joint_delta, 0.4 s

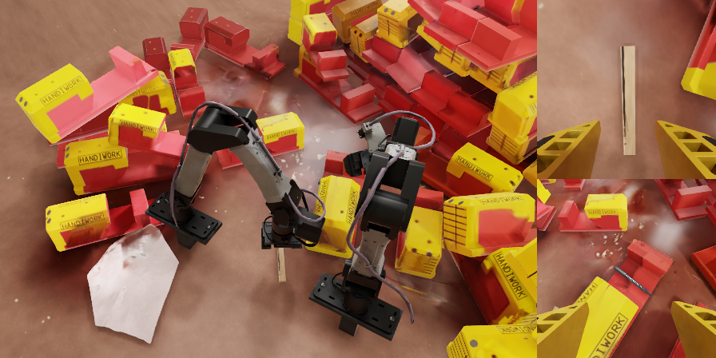R joints 8 82 49 -17 -31 -32, 343 -118 249, 46 60 -66, 79 -61 -1, 79. L joints -79 112 53 -37 -13 -111, 92 -3 70, 21 14 -97, 53 -85 -1, 51. Camera -548 -336 1110, 59 34 -73, 51 -86 0

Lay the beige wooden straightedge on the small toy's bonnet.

R500500500499500500501 L506518496519498504499
